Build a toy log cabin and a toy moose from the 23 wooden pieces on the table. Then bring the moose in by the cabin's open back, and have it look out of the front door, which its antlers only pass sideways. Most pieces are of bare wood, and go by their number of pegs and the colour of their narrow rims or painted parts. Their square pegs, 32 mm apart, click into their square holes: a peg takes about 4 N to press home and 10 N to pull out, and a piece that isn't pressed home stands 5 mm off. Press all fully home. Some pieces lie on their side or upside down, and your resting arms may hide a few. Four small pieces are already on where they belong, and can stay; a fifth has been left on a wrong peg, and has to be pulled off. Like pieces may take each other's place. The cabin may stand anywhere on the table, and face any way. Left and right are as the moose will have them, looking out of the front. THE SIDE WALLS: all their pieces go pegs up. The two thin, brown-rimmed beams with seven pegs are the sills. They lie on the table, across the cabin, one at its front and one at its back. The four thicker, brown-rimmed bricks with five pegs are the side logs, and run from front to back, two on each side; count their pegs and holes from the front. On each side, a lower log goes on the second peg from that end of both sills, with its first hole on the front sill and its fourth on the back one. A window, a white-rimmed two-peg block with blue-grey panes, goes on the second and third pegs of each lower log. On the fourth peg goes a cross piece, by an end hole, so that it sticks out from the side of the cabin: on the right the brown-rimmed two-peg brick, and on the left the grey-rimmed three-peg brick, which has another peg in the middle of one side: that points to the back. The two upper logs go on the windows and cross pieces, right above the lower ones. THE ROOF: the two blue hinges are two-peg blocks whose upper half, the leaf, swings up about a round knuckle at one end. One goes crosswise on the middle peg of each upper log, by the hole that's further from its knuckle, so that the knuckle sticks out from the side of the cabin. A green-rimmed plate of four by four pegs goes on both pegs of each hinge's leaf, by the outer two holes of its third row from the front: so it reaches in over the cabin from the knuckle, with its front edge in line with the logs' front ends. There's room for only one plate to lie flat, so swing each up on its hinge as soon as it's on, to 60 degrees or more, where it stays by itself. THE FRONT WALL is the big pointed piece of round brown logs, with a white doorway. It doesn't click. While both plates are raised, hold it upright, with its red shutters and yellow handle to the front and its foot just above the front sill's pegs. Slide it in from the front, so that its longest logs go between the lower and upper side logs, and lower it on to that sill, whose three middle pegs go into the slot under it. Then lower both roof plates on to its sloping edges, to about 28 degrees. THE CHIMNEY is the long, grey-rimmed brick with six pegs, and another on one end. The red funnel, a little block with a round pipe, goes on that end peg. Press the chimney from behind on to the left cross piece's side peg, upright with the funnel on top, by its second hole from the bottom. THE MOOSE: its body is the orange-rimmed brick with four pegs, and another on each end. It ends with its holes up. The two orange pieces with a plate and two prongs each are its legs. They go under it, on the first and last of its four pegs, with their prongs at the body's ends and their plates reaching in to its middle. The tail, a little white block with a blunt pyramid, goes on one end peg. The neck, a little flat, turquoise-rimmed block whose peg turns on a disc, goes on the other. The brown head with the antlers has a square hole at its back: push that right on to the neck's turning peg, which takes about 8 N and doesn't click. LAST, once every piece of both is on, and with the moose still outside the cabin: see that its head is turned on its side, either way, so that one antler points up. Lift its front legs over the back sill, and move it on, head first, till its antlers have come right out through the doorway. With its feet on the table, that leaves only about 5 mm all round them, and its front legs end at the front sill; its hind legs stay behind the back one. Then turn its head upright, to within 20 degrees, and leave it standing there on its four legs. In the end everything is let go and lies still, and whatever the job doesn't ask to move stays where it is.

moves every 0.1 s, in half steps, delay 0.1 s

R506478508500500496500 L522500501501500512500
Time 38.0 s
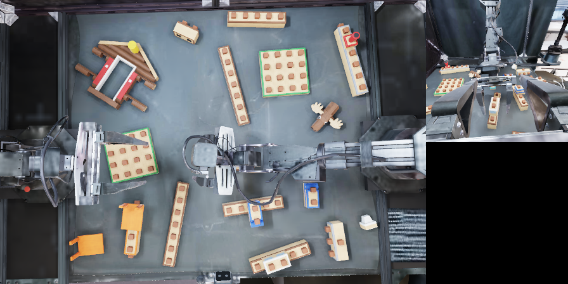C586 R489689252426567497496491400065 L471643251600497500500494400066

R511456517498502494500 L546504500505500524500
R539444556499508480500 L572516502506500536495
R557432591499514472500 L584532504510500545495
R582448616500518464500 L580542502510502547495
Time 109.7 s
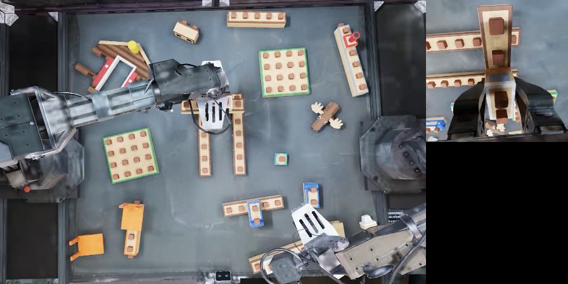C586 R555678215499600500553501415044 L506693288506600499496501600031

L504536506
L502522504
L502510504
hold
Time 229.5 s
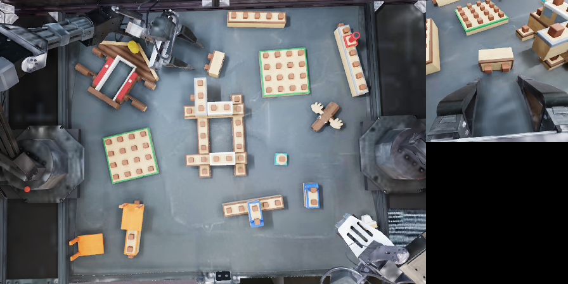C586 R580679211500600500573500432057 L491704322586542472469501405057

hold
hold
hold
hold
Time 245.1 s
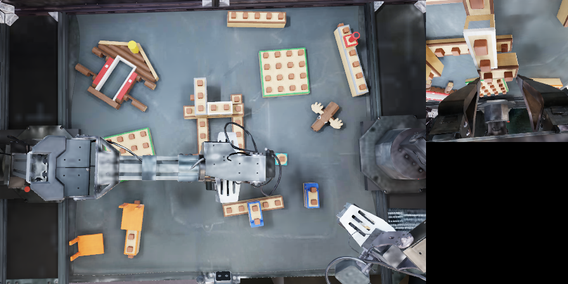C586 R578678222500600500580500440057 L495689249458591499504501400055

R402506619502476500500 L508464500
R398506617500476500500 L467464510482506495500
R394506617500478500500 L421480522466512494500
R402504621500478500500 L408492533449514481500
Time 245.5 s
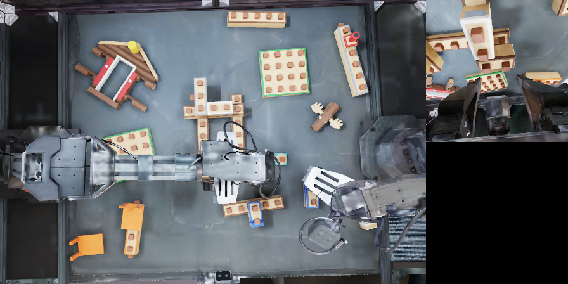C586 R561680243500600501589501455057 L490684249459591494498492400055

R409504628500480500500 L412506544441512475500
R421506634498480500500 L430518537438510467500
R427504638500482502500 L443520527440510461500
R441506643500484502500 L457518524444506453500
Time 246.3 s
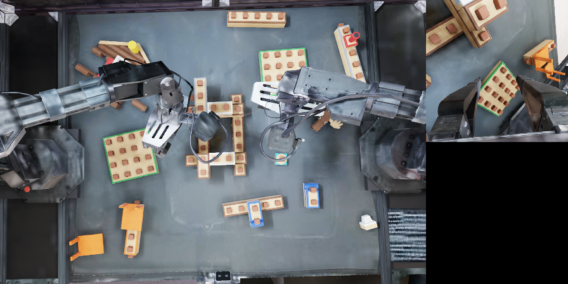C586 R539683293500600501598500481057 L472686262503580440461446426055

R486508654500486502500 L490504540471488432500
R494508656500488502500 L494502548479482431500
R500508656500488502500 L495500556483478431500
R504510652500488502500 L499498566489474431500
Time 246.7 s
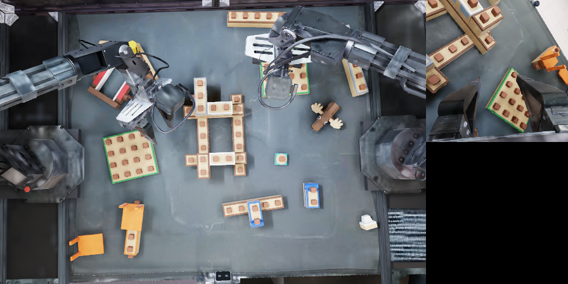C586 R537686320499600501600501491057 L470686270538563433443459429055

R502512650500490502500 L498500574491470431500
R496512626500492502500 L499506590497466434500
R491512608 L499510602497464436500
R484512575500496502500 L503516598499470450500
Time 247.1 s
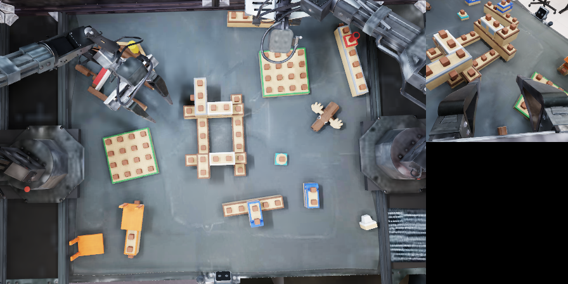C586 R537690343499600500600501497057 L471685286571541443442487419055

R479510553 L505524590496474464500
R487514527 L511526569495484478500
R493516514 L511528555495490488500
R500506508 L510524541496492494500
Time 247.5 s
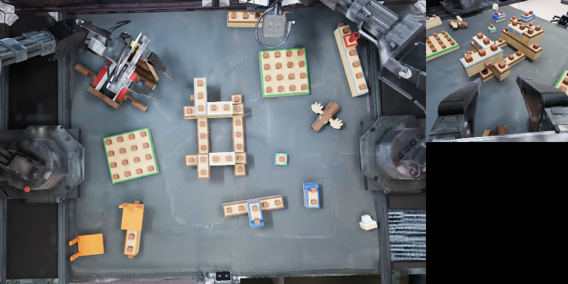C586 R534695349500600500600500498057 L472688299582529451449497414055

R502496506 L508524530496494496500
R504492502 L505518518496496496500
R504490502 L499512510496496498500
R504490500 L498510504494496500500
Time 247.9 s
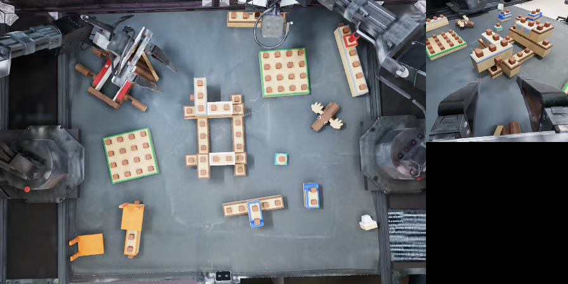C586 R534696349499600500600501498057 L474690302583528452450498413055

R504490502 L498508504494498500500
R504490500 L498508504
R504492500 L498510502494498500500
R502492500 L498504502
R500492500 L498504502
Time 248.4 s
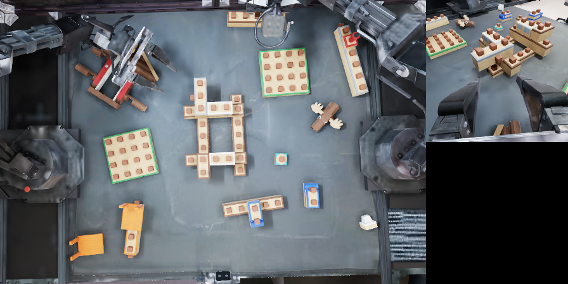C586 R534696349499600500600501498057 L474691302583527452451497413055

R500492500
R500492500
R500492502
R500494500
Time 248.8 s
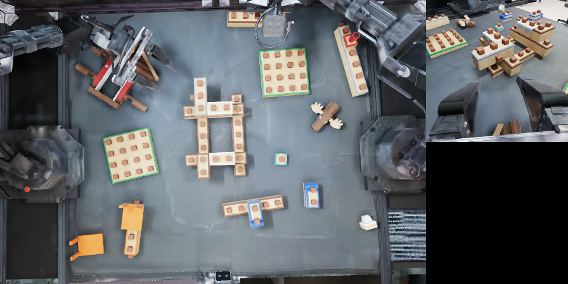C586 R534696349499600500600501498057 L474691302583527452451496413055

R502496502
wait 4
R498508500
R498516500
R498518498
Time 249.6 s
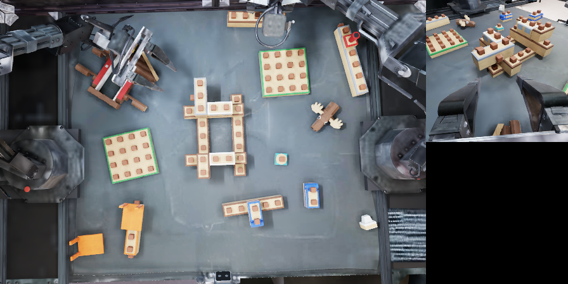C586 R534695350498600501600502498057 L474691303584527452451496413055

R502522498
R500526498
R500526496
R500520498
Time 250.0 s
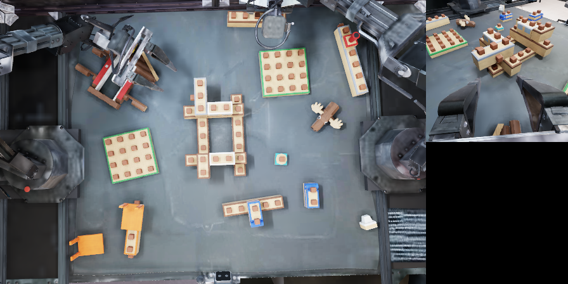C586 R534697350498600501600502498057 L474691303584527452451496413055

R498518498
R500518498
R500518500
R500518498
R498518498
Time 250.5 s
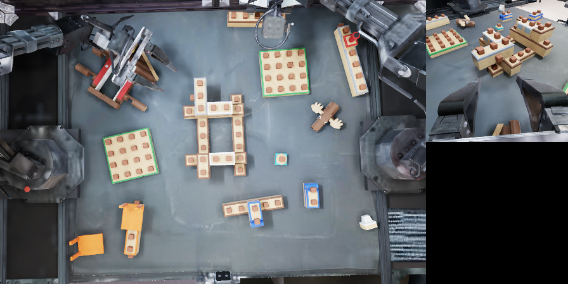C586 R534698350498600501600502498057 L473691302583527452451496413055

R498516498
R500510500
hold
hold
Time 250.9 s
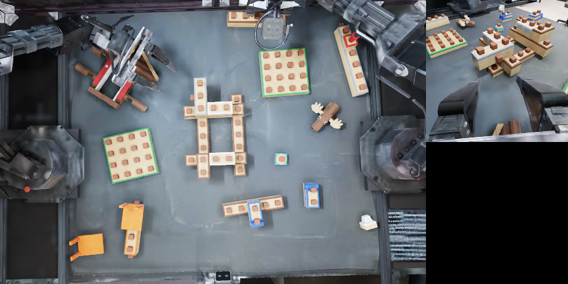C586 R535699349499600500600501498057 L473691302583527452451496413055

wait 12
R500504498
R500510498
R502518496
R504522494
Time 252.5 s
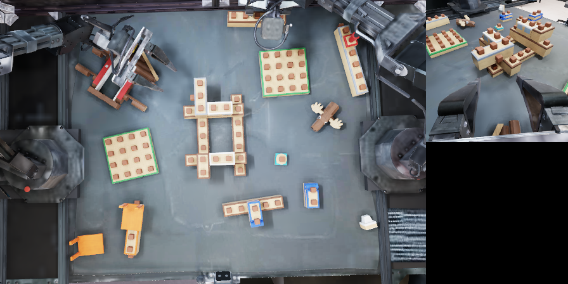C586 R534700350498600501600502498057 L473691302583527452451496413055

R504520496
R504516496
R504510496
R504506496
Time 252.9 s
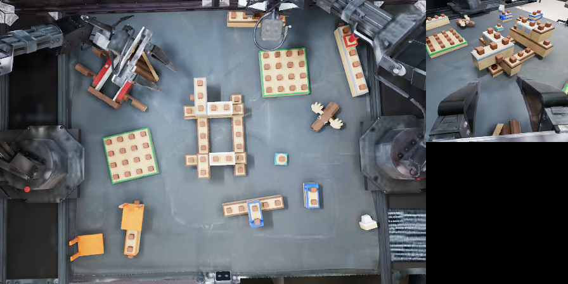C586 R534702350498600501600502498057 L473691302583527452451496413055

R504506496
R504504496
R504506496
R502504498
R502504498
R502504498
hold
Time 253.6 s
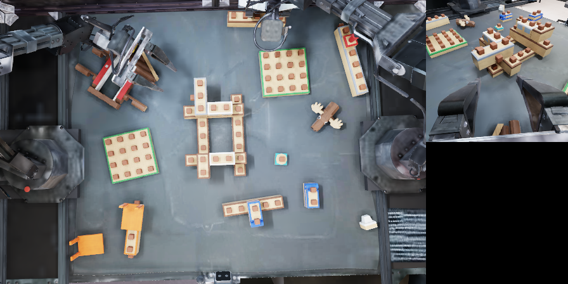C586 R534702350498600500600502498057 L473691302583527452451496413055

hold
hold
R500498500502500500460
R500500500502500500460
R498500500500500500460
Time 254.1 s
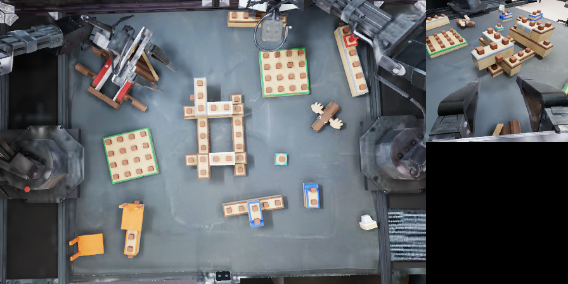C586 R535702350499600501600501498045 L473691302583527452451496413055

R498500498500500500460
R498500500500500500460
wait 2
R498476498
R498452498
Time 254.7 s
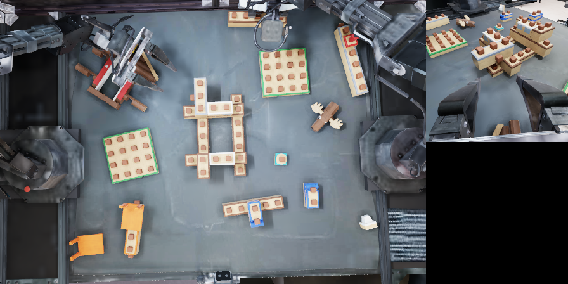C586 R535702349499600500600501498045 L473691302583527452451496413055

R475422475
R450392451
R426382418506496506490
R413386395506494506490
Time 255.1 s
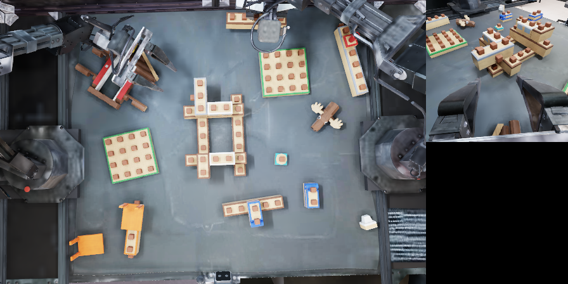C586 R530692342501600498600499498045 L473691302583527452451496413055

R416398384504494506490
R420402380504494506490
R430410374504496506490
R437416369504496506490
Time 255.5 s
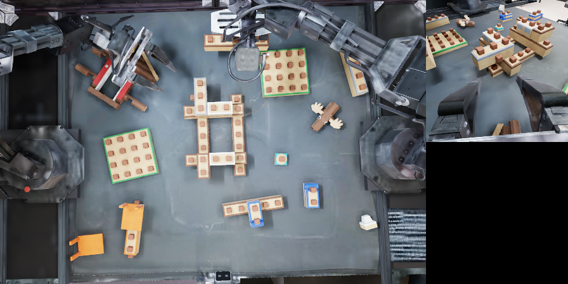C586 R516681320501600498600499501045 L473691302583527452451496413055

R445424363504496506490
R449430357504496506490
R460448372504496506490
R470464386502496506490
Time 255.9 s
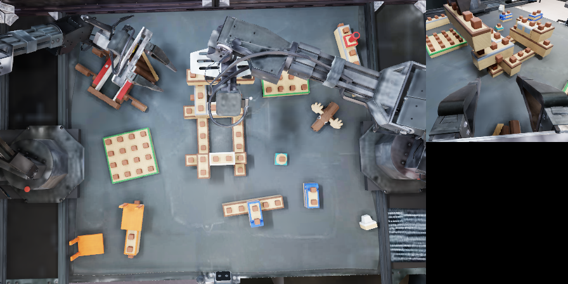C586 R507674296502600499600498503045 L473691302583527452451496413055

R484488429502498508490
R492512462502498506490
R499518488502502506490
R500516498
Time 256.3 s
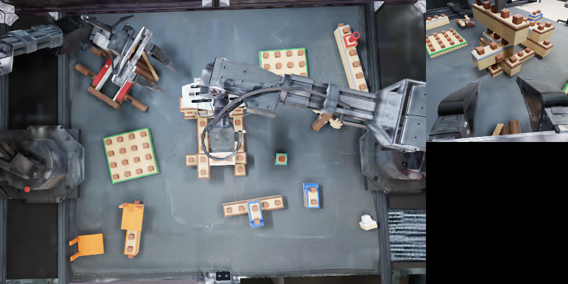C586 R505678286501600499600499505045 L473691302583527452451496413055

hold
R498488500
R500486500
R500486500
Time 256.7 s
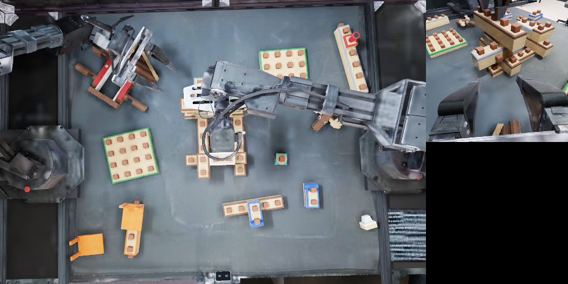C586 R505680286500600499600500504045 L473691302583527452451496413055

R500486500
R500488500
R500490500
R500496502
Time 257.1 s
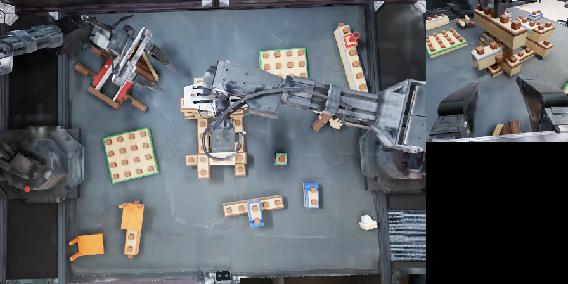C586 R505678286499600500600501503045 L473691302583527452451496413055

hold
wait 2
R502502496
R502504494
R502502492500498500490
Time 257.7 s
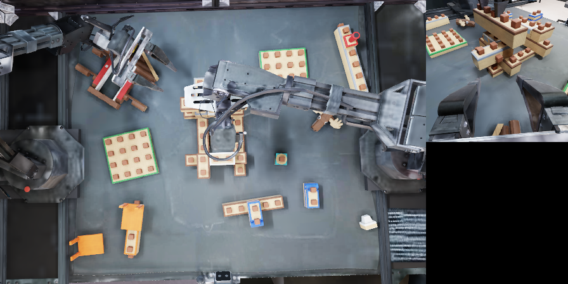C586 R505678286499600500600501503045 L473691302583527452451496413055

R502506492
R500504494
R500502494
R500500496
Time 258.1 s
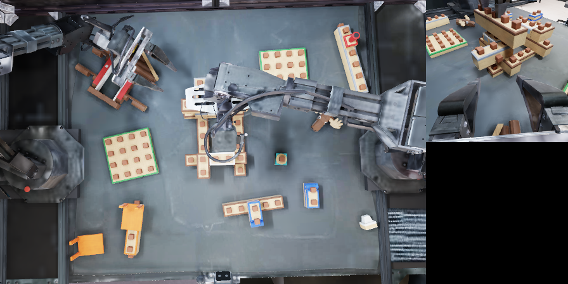C586 R506679285499600500600501504045 L473691302583527452451496413055

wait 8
R500502498
R498502498
R500508498
R500508500
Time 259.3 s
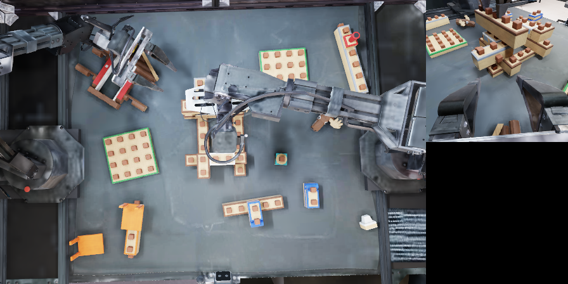C586 R506679285499600500600501504045 L473691302583527452451496413055

R498512500
R496512500
R496512500
R500512502
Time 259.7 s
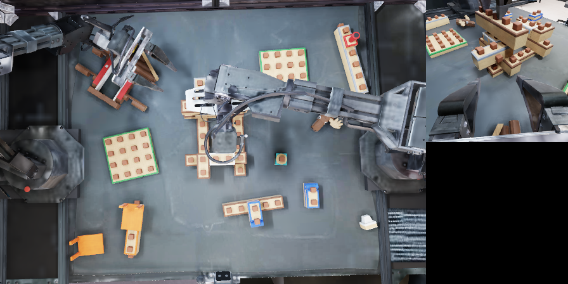C586 R505680285498600500600502504045 L473691302583527452451496413055

R500510500
R500510500
R500510500
R500510500
R500510498
R500508498
R500510498
R500508500
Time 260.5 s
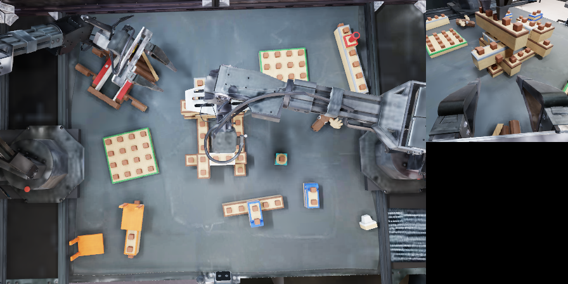C586 R505680285498600500600502504045 L473691302583527452451496413055

R500506500
hold
hold
hold
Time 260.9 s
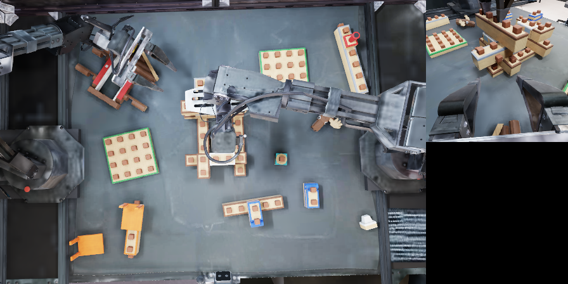C586 R505681285498600500600502504045 L473691302583527452451496413055

hold
R502506498500500498490
R504512498
R504516498498500496490
R506522498
R506526498
R508532496498500494490
R508534496498500492490
R510538497498500492490
R510536497498500492490
R508530498498500494490
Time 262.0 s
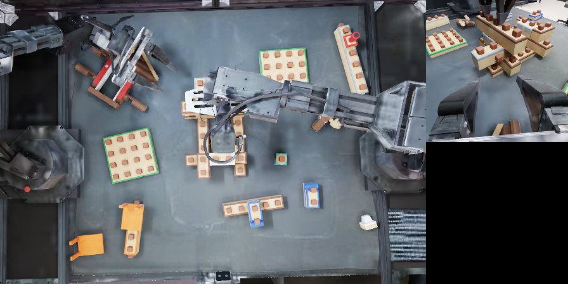C586 R505682285499600500600501504045 L473691302583527452451496413055

R510530499498500492490
R510530497498500492490
R506516498498500496490
R502504500500500498490
R500500500
R500494500500500500490
R502494500
R502496500
R502496500
R500494500
R502496498
hold
hold
R500494500
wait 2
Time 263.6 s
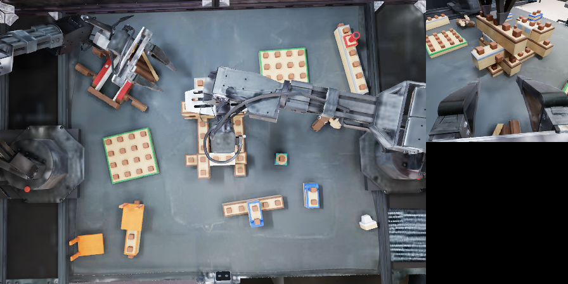C586 R505682285499600500600501504045 L473691302583527452451496413055

hold
hold
R498498502500500500514
R500498502500500500514
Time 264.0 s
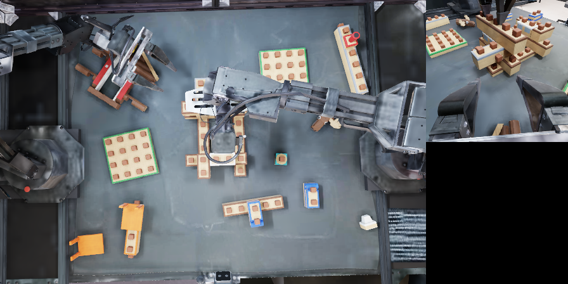C586 R506682285500600499600500504045 L473691302583527452451496413055

R498498502500500502512
R494498502
R494498502
hold
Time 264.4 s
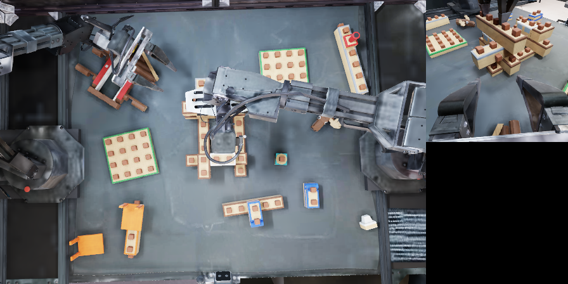C586 R506682284500600499600501504057 L473691302583527452451496413055

hold
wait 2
R500476502 L495474482504502498500
R500454500 L490446461508504496500
R516440465500512500500 L494418428522516503495
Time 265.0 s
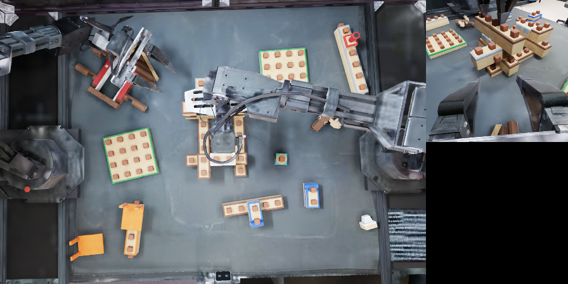C586 R505680285499600499600501504057 L472688300584527452451498413055

R530436429502522500500 L501406398530526510495
R548446390502532500500 L520422375537542520493
R563466371500534498500 L533444371541552530495
R576478374500538498500 L548468380542556536493
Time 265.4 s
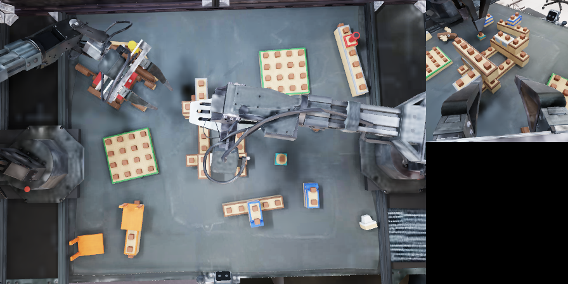C586 R511670269499600500599501486057 L474674281568545442433507426048

R586488378500540498500 L559480393544556538495
R594492387500542498500 L573492398548552538493
R602496389500542496500 L581500398550550539495
R609500399502544496500 L597508397552546533500
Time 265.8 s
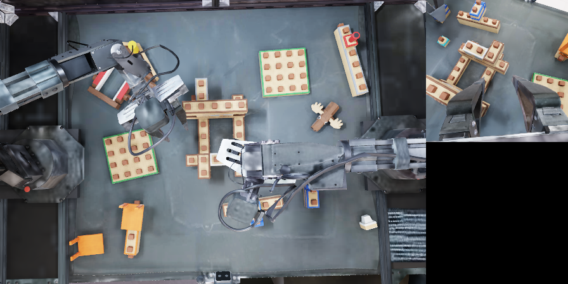C586 R526667248499600499591501459057 L485672262533574441412502453040

R617502404502544496500 L606514393553542529500
R622506416502544498500 L612518393551534521500
R628508424500546496500 L614520392547528514500
R623510440500544498500 L615524396542522508500
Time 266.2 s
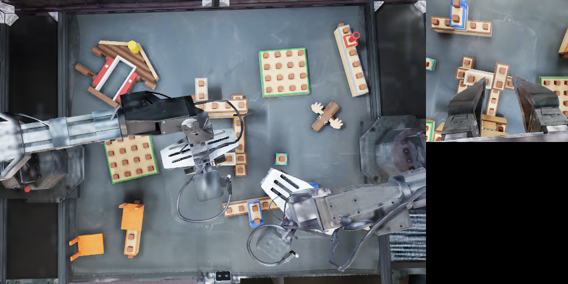C586 R547665232499600500575501434057 L502676243508592462403497474040

R617512452502542496500 L615528400536518504500
R596514469502534496500 L606530419526514499500
R577514480502526496500 L595528437516510495500
R555514491504520496500 L576524464508504494500
